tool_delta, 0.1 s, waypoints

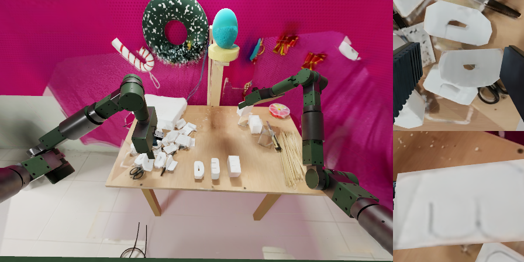R 240 498 660, -43 77 47, 85 17 49, 69. L -170 518 404, 0 100 0, 0 0 -100, 56. Base. Head 0 46. Camera 608, 0 72 70, 100 0 0

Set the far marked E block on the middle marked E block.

R460515464499500502497 L500500500500500500499 B500500499 E500497
